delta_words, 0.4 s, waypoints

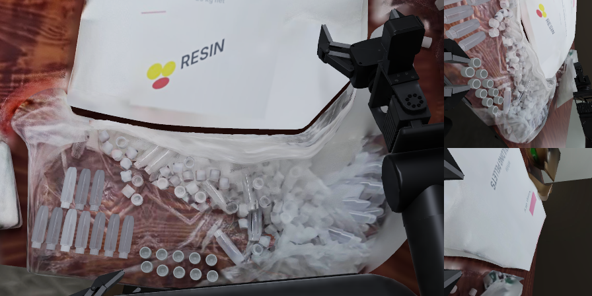R 212 775 423, -21 29 93, 97 -2 22, 107. L -152 860 3, 62 47 62, 71 -1 -70, 30. Camera 915, 0 97 26, 100 0 0

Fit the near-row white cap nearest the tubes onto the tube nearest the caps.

L right 14 down 22 away 20 tipaway 0 close 1
